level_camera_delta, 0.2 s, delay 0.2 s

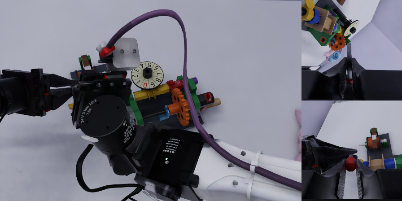R -96 470 270, -44 25 87, 87 38 33, 15. L -125 505 296, 49 64 60, -4 -67 74, 7. Camera 706, 5 88 47, 100 -5 0

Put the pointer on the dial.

R500500500500500500485 L500500500500500500516
